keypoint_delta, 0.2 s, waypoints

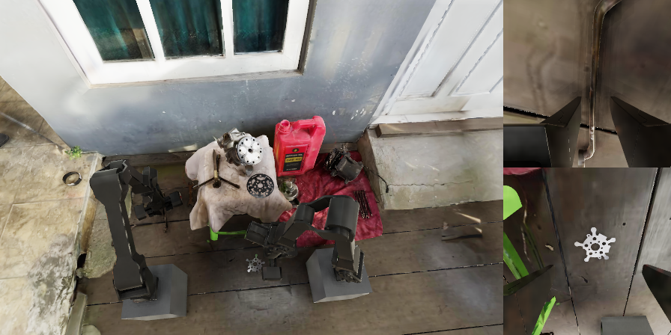R 27 964 217, -23 97 -2, 4 -1 -100, 85. L -398 1058 422, 1 100 -3, 93 0 37, 27. Camera 762, -2 85 52, 100 2 0

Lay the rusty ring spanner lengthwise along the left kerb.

R500499501499501503500500494 L500502502475500490525500510
